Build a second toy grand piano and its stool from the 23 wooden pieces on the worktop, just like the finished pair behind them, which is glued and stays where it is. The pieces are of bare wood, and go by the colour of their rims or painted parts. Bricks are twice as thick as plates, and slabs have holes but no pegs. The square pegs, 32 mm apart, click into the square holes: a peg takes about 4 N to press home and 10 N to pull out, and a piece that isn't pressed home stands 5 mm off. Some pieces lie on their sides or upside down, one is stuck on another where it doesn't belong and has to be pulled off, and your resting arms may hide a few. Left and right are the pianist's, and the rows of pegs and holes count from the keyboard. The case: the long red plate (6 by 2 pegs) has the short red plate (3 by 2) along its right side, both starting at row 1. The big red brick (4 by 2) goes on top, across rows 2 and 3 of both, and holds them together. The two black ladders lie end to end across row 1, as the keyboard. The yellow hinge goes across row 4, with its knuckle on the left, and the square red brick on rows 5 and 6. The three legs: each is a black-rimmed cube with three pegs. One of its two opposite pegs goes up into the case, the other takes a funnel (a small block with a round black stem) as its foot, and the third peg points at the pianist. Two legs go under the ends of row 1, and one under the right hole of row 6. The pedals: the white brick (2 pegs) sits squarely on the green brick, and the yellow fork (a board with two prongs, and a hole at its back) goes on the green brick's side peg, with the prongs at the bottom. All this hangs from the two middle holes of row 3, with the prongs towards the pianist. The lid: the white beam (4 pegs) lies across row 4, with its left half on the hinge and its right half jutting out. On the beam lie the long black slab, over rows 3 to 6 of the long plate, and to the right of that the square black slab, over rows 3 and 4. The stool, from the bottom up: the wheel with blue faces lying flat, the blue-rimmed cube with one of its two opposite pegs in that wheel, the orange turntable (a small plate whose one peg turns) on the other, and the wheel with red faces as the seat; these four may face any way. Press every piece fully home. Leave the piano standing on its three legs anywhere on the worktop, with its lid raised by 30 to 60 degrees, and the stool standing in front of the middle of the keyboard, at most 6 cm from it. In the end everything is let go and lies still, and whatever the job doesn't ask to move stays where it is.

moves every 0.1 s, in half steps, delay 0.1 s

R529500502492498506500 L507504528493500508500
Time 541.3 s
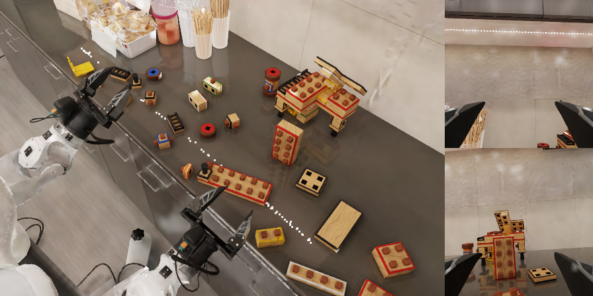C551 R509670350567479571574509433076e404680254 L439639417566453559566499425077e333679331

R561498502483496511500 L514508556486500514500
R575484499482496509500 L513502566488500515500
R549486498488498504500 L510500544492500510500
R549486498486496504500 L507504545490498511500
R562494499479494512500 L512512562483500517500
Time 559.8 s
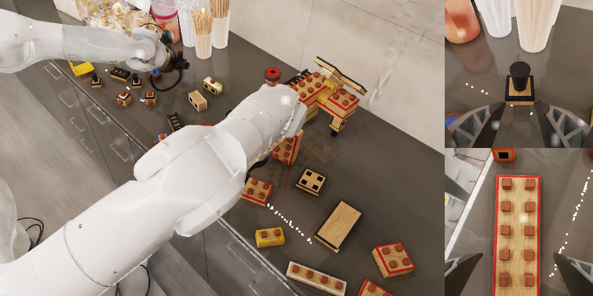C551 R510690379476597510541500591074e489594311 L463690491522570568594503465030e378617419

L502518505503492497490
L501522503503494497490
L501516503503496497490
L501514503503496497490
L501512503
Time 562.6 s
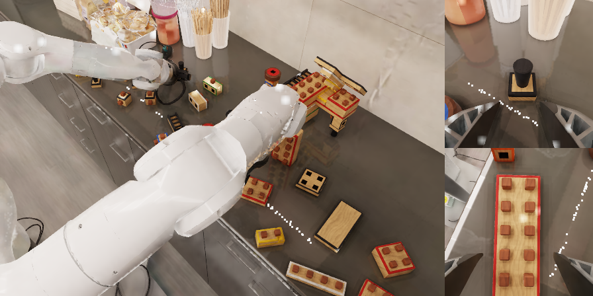C551 R510690379476597510541500591074e489594311 L462699491520566572596500474044e380624418

L496450465
L499470478
L503490492
hold
hold
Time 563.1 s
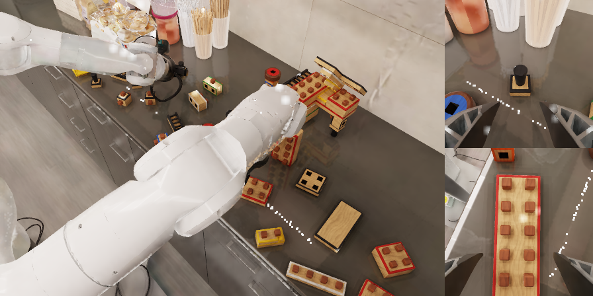C551 R510690379476597510541500591074e489594311 L461692486520566572596500473044e376619419

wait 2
R497520501
R495536502
R493542502
R494528504
R497522503
R499520504
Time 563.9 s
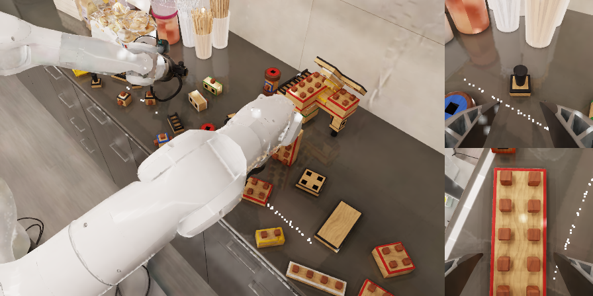C551 R509697379476597510541500591074e489597312 L461692486521566572596499473044e376619419

R497518503
R496516505
R499514504
R499516504
R499514504
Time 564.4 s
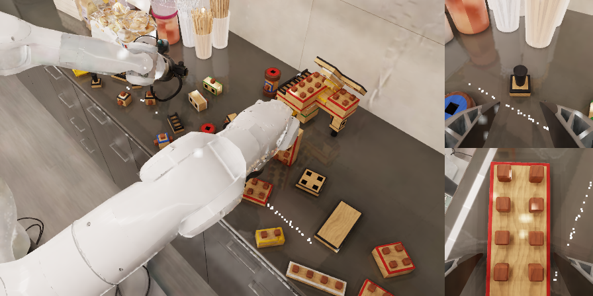C551 R508701380476597510541501591074e489599313 L461692486521566572596499473044e376619419

R497508503500500500460
R499502502501500498460
R499500502501500498460
R499500502500500500460
R499500502502500501460
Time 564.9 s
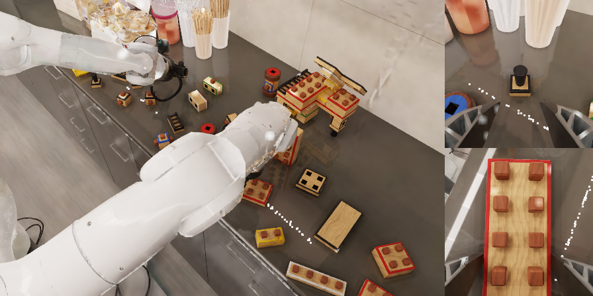C551 R508702380477597510541500591063e489600314 L461691486521566572596499473044e376619419

hold
hold
hold
hold
R499482502500502500490 L487490502496512511500
R500464500 L473480503493524521500
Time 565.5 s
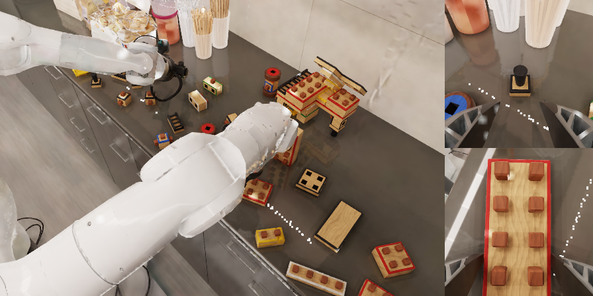C551 R508702380477597511541500591063e489599313 L461691486521567571596501471044e375618420

R504462499499518497490 L465474509492526523500
R506470500499532497490 L463480504492526523500
R508478496498534499490 L464480506493528521500
R513482494499536497490 L462484506493528521500
R516486491501536498490 L459486507493528521500
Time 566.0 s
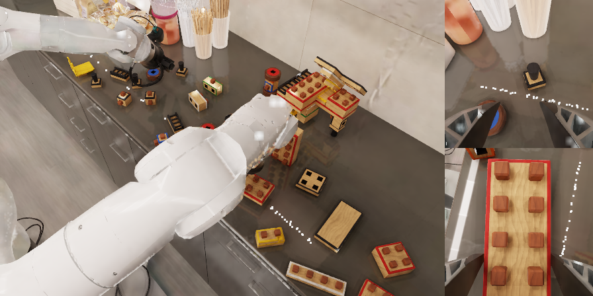C551 R509695380481597514561500579063e489593310 L452685487523577560583516447044e366612420

R517488489500534500490e513490469 L459490507491530520500
R519492488500534500490 L457492508491530518500
R515492495502534501490 L454492509494528517500
R515494493502536501490 L455496507494530517500
R518496491502536501490 L455498507492530516500
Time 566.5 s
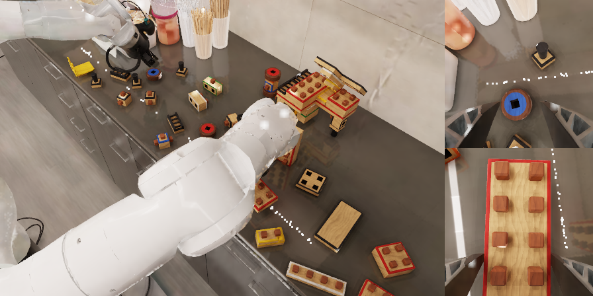C551 R514694377487597520583500555063e492590303 L442682488525585547561524424044e358607419

R516500491502534501490 L452502509492530516500
R515502493504534501490 L452502511493532514500
R510516495503530503490 L452504511493532513500
R506528496501524503490 L452504511493530513500
R499522497499512502490e513520488 L451508508493532513500e504474495
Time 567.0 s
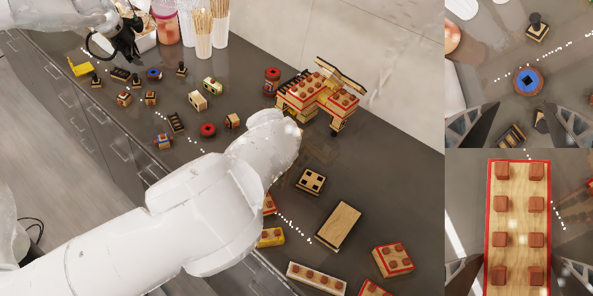C551 R519696375494597525596499527063e494591298 L432682489527591533531524408044e355603418

R496506499e508512490 L452508509494534511500e508478496
R499496504 L450510510494534511500
L452510509494532511500
L454510509495532509500
L456512510494534506500
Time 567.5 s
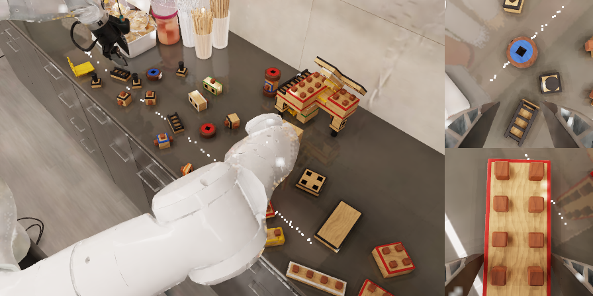C551 R518698375494597524597500525063e496593297 L421684490528594518498519402044e356600418

L457518508494530506500
L463516508496524505500
L470512506497520503500
L482508504499510504500
L486506504499508502500
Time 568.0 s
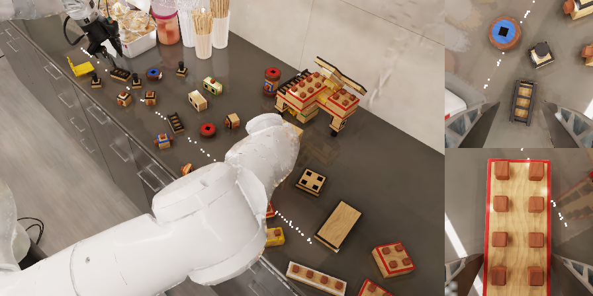C551 R518698375494597524597500524063e496593297 L413686491529595507473515405044e359603419

L487508502497512501500
L482510504497512501500
L486508504497512501500
L487508502497512501500
L489506502499510502500
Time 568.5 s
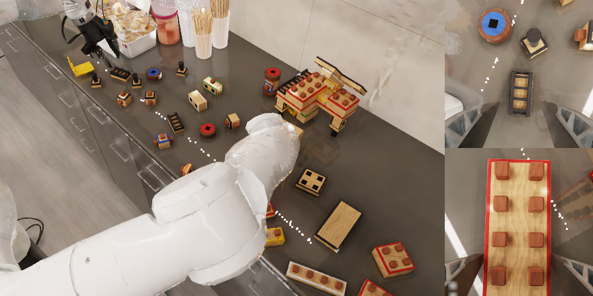C551 R518698375494597525597500524063e496593297 L410688491529596501463512408044e361606420

L493504502
hold
hold
hold
R500514500
R500530500
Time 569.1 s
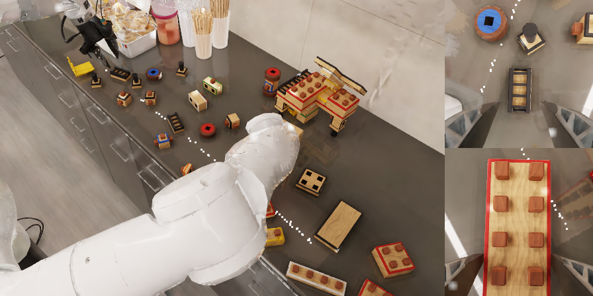C551 R518698375494597525597500524063e496593297 L409688492529596500460512409044e362607420

R498528499
R496516501
R499506502
R497506501
R497504501502500501514
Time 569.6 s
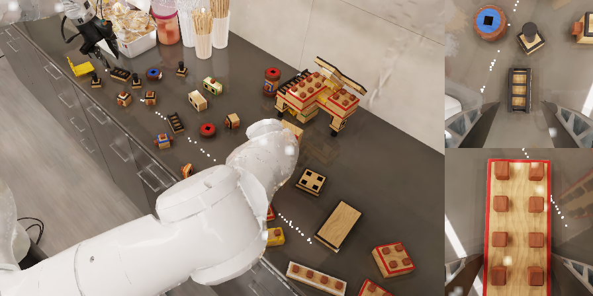C551 R519702375494597525597500524063e496595297 L409689492528596500460512409044e363607420

R497504501500500500513
R496504501500500500510
R496504501
R496504499
hold
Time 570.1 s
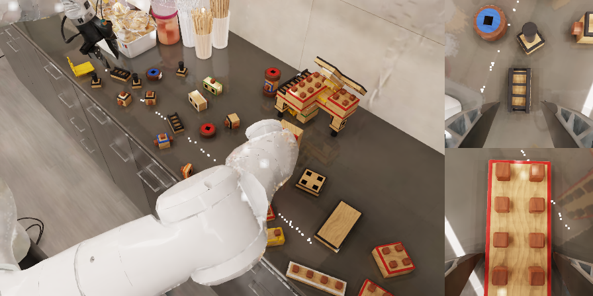C551 R518702375494597525597500524074e496595297 L409689492528596500460512409044e363607420

R499476496
R501452490
R508436490
R507440487
R505464491
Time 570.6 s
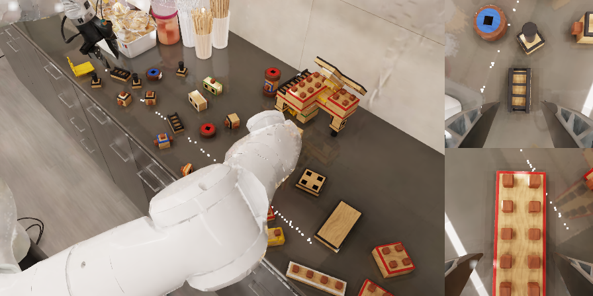C551 R518693374494597525597500524074e496591294 L409689492528596500460512409044e363607420

R504488495e504500489
R501502496e505508493
hold
hold
hold
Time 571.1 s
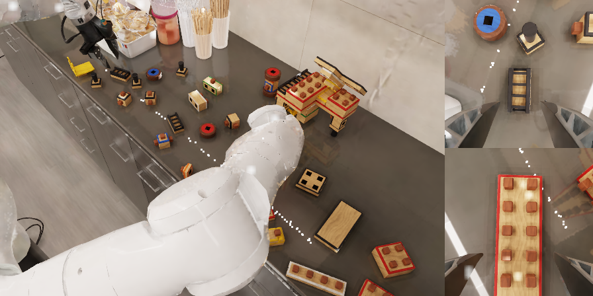C551 R519690373494597525597500524074e496589292 L409689492528596500460512409044e363608420

hold
L504520501
L508536501
L511536500
L508522501
L506518502
L508516503
